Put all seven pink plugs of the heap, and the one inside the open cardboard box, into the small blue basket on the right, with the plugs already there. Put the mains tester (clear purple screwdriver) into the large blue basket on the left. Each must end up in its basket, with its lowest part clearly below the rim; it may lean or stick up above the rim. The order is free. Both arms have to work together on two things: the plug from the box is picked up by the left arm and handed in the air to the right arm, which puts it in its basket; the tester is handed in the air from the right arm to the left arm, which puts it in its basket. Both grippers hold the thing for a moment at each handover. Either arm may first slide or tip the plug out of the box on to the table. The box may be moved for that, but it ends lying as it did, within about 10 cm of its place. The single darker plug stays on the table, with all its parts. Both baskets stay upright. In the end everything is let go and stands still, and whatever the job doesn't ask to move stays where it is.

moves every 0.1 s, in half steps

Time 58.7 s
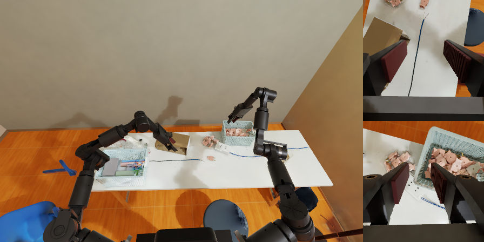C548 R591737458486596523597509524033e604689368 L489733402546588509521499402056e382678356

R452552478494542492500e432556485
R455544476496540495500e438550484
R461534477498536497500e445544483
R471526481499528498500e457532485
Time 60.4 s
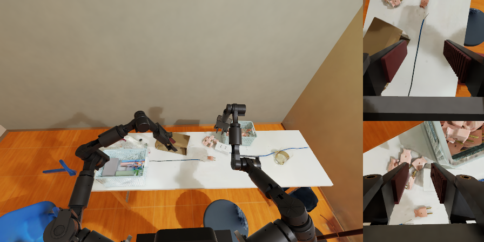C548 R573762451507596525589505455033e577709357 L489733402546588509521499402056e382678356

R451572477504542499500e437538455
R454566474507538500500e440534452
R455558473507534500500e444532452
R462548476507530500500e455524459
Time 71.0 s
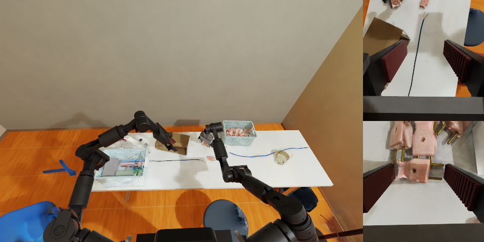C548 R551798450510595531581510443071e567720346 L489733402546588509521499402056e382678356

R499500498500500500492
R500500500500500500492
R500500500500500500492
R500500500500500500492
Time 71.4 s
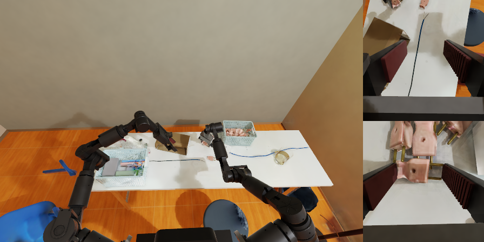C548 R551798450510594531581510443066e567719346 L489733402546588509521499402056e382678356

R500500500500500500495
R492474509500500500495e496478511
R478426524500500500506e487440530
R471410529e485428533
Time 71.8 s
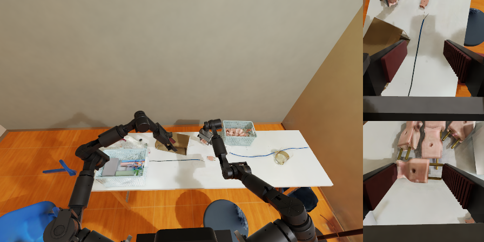C548 R548789453510595531582510443066e566714349 L489733402546588509521499402056e382678356

R484444519e491458519
R496484505
hold
hold
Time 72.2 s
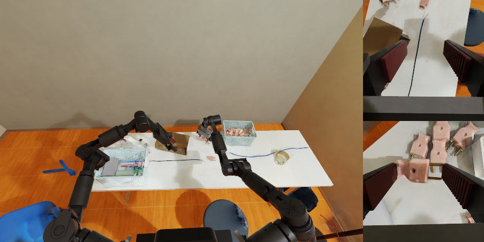C548 R546784455510594532582511443066e566709352 L489733402546588509521499402056e382678356

hold
R566452528504502492500e520490517
R709340574511506474500e567464550
R675364562511506477500e555468541
R704322551512512476500e570456545
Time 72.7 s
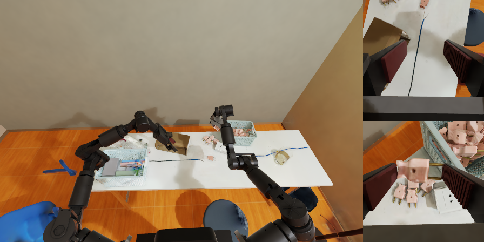C548 R577761464524590535581502441066e574704358 L489733402546588509521499402056e382678356

R694330523508510477500e570454541
R627386521510512487500e545472524
R530472503
hold
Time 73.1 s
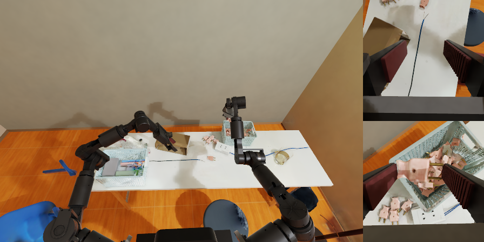C548 R598743467533587538578498437066e582700362 L489733402546588509521499402056e382678356

hold
hold
R510536507498496501500e510516497
R543614521498490504500e532558489
R574674520498488504500e551590478
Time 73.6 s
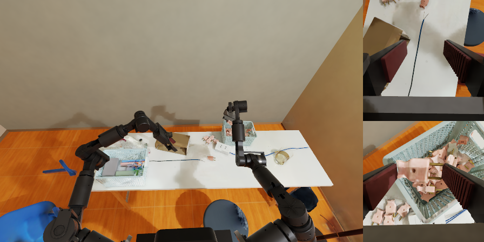C548 R602757470529587539581499442066e585706361 L489733402546588509521499402056e382678356

R573650508498494504500e548578477
R539574499e524536489
R510516500
hold
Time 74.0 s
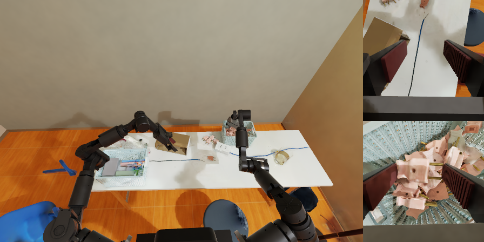C548 R610772470528588538582499443066e590714358 L489733402546588509521499402056e382678356

hold
hold
R500500500500500500520
R501500502500500500520
R500500500500500500516
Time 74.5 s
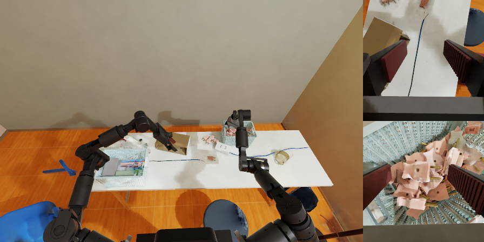C548 R610771470528588538582499443082e590714358 L489733402546588509521499402056e382678356

R500500500500500500505
hold
hold
R500488503502496499500e502502499
R492454509503482498500e507504500
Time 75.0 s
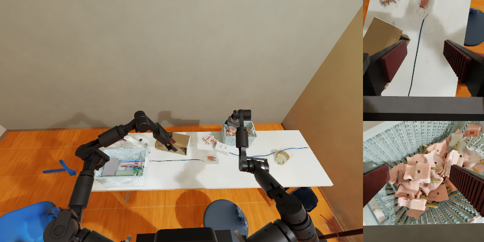C548 R609769471527588540584499446084e591715358 L489733402546588509521499402056e382678356

R482414513508466494500e513508498
R474388512511458492500e518510497
R469384505512454489500e519510499
R470400500510458487500e516508498
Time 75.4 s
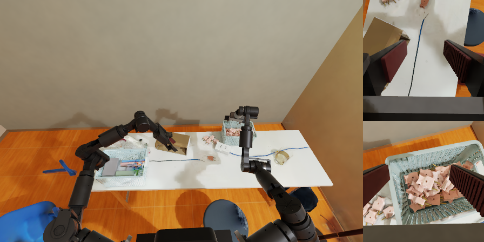C548 R603747473518583553597495475084e594716358 L489733402546588509521499402056e382678356

R479436495508474491500e510508497
R490474497505490496500e503506498
R499496498
R500500500
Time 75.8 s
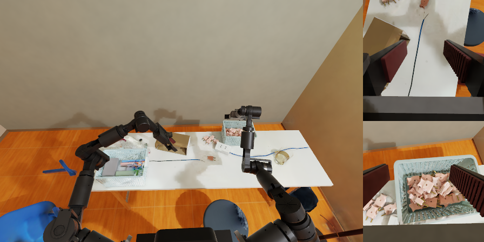C548 R602742472516581556598493482084e595717358 L489733402546588509521499402056e382678356

hold
hold
R487508502499494498500e502502499
R454530504495476496500e505506496
R412560503491454492500e512514493
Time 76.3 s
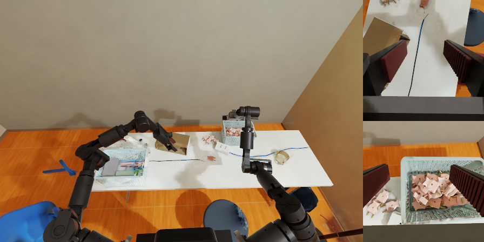C548 R595746473511582556599490496084e596718357 L489733402546588508521499402056e382678356

R382590492487436490500e519522489
R366610477486428491500e523524488
R367620461485426493500e527524485
R378620449488430497500e527524485
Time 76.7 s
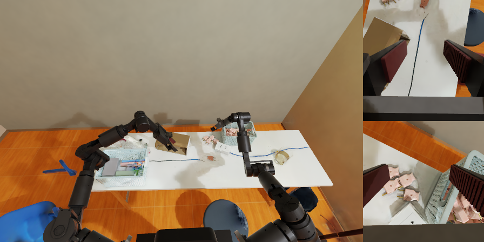C548 R568768467488587548587485548084e600722355 L489733402546588508521499402056e382678356

R398606443488442501500e524522485
R425586446490456500500e519516489
R457552465496474501500e512510493
R484522485498490501500e505506496
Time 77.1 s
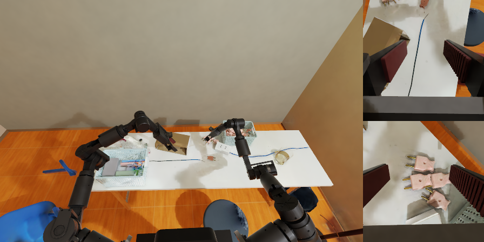C548 R555782459476589538570489570084e603725352 L489733402546588508521499402056e382678356

R498504497
R500500500
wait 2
R490510503504504509500e503522483
R478524511515516531500e512572442
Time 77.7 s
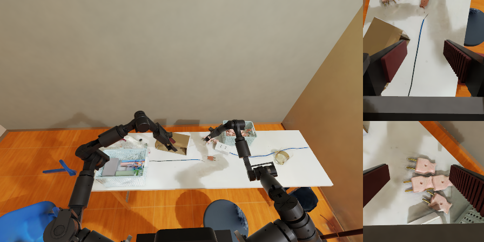C548 R553783460472586542572490568084e604729350 L489733402546588508521499402056e382678356

R494530512523526545500e522606405
R521524505519526536500e522588409
R520512497507514517500e511542454
R506504498
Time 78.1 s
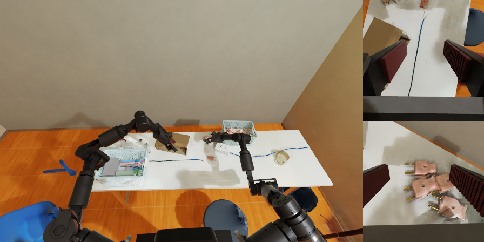C548 R554787460462575554582499558084e607743337 L489733402546588508521499402056e382678356

hold
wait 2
R493512515e492496506
R478542541e473484520
R464568552e457474529
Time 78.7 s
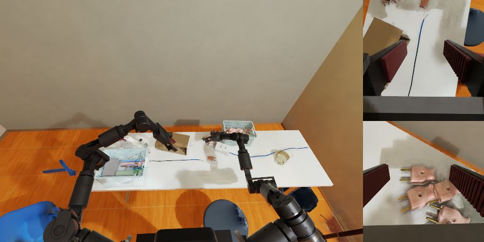C548 R552792466462574555582499558084e604741339 L489733402546588508521499402056e382678356

R466560538e462476523
R481528514e483488510
R495504504
R500500500
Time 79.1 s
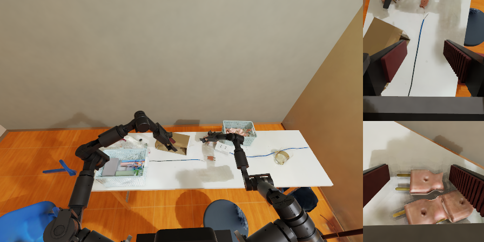C548 R548798469462575554582500558084e600738341 L489733402546588508521499402056e382678356

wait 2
R500500500500500500495
R500500500500500500495
R500500500500500500495
R500500500500500500492
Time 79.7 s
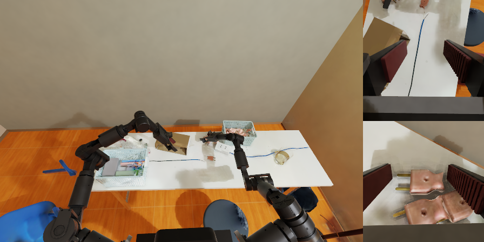C548 R548798469462575554582500558078e600738341 L489733402546588508521499402056e382678356

R500500500500500500492
R500500500500500500492
R500500500500500500492
R500500500500500500492
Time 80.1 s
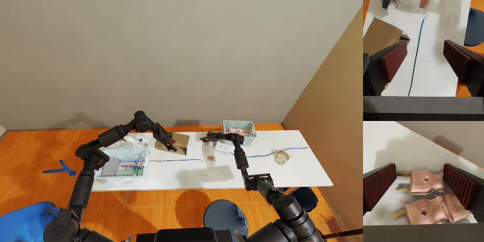C548 R548798469462575554582500558067e600738341 L489733402546588508521499402056e382678356

R500502500500500500492
R500500500500500500492
R500500500500500500495
R500500500500500500495
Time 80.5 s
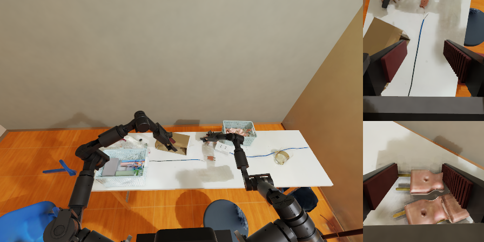C548 R548798469462575555582500558064e600738342 L489733402546588508521499402056e382678356

R492474509500500500506e496488511
R477426522e485466531
R474410529e483460537
R484446519e491476522
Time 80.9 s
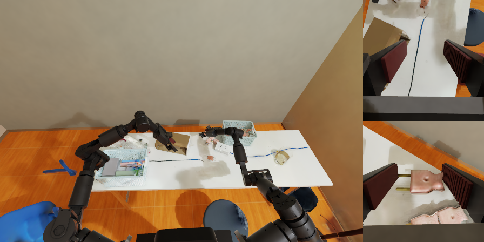C548 R544785474462574555582499558064e598733346 L489733402546588508521499402056e382678356

R496484505
hold
hold
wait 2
R520486503e512496506
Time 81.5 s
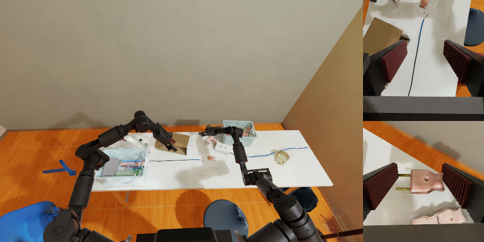C548 R545784474462574555582499558064e600732347 L489733402546588508521499402056e382678356

R572452507499496498500e547484517
R628402505499490496500e587468530
R660360494501486494500e615452534
R653344479504482495500e619442529
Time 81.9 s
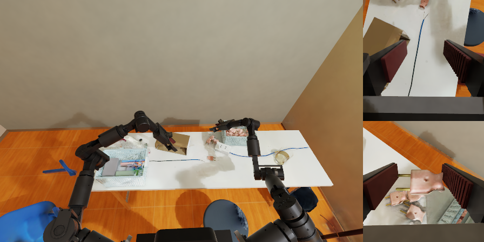C548 R569764472459576550576498565064e614726352 L489733402546588508521499402056e382678356

R622358467505480494500e601444520
R579404472505486494500e566460511
R533458488502494496500e528482504
R509490498
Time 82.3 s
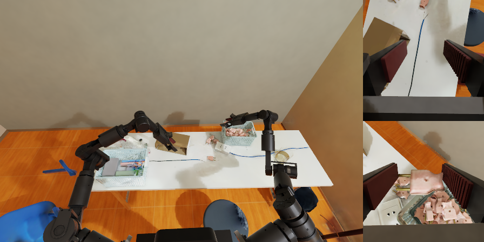C548 R582748468458576549571494571064e627719354 L489733402546588508521499402056e382678356

hold
hold
hold
R532522513500506503500e505508494
R612576537499520508500e517524480
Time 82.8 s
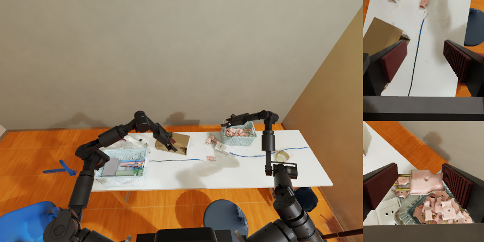C548 R587751470458576550572495569064e628720354 L489733402546588508521499402056e382678356

R679626544497532512500e527536470
R662618524494528509500e526530471
R579560506496514505500e512514486
R518514497
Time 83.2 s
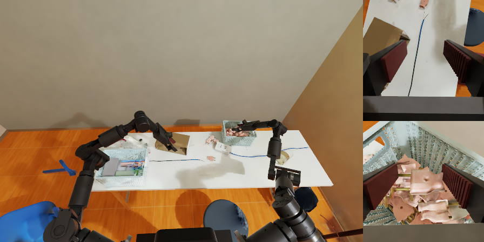C548 R612770474462575554581500558064e632724350 L489733402546588508521499402056e382678356

hold
hold
hold
hold
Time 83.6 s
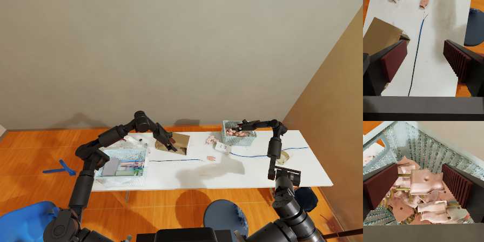C548 R612769474462575554581500558064e632724350 L489733402546588508521499402056e382678356

R500500500500500500514
R501500502500500500510
R498498501500502500507
R500498500
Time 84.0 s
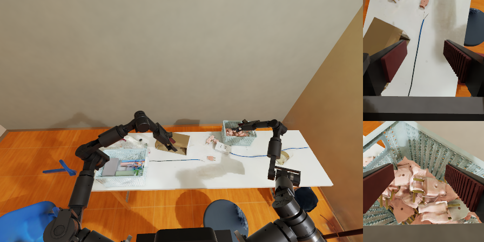C548 R611768474462575555582500558074e631724349 L489733402546588508521499402056e382678356

hold
hold
hold
hold
R493498500e495498504
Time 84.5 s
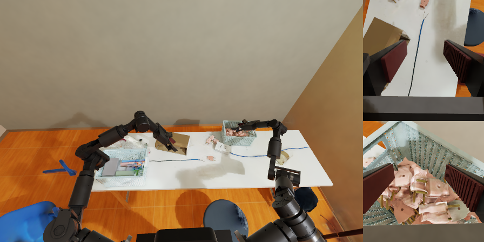C548 R611769474462575555582500558074e631724350 L489733402546588508521499402056e382678356

R476490498493502500500e484490512
R454476494486506498500e472478526
R435456493483510497500e458468534
R431440491479516495500e445458540
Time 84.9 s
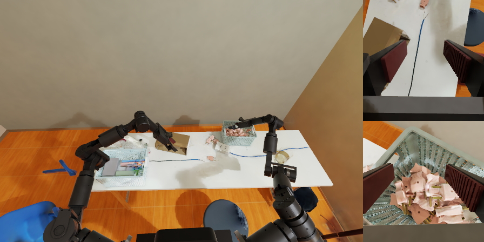C548 R603763472466581549586506550074e625719354 L489733402546588508521499402056e382678356

R433424490480522493500e438446544
R440406490483528490500e436440542
R452394488486532491500e436434538
R465386486490534490500e438432534
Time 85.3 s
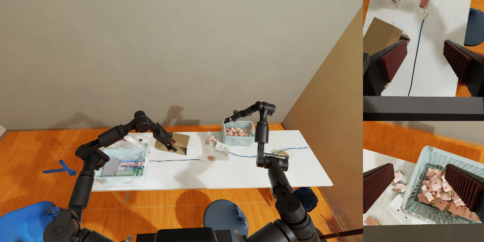C548 R593745470482588543596506528074e613708362 L489733402546588508521499402056e382678356

R477386485496536491500e445436526
R484396485500532493500e454444519
R490418487501526494500e465454513
R494448492500516497500e479470508
